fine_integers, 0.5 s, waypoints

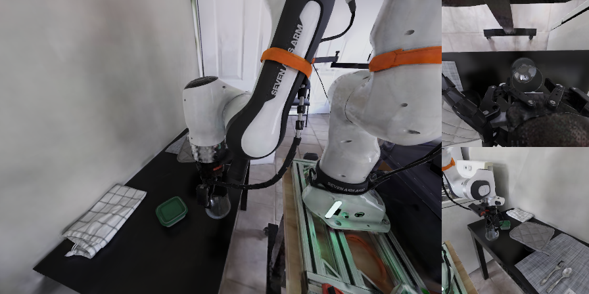R 350 113 86, 0 0 -100, 1 100 0, 87. Camera 213 416 481, 28 -80 -54, -95 -30 -4
35036,11349,8602,-223,-31414,32,8720

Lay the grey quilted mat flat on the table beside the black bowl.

34402,9783,20803,-174,-31416,-32,8720
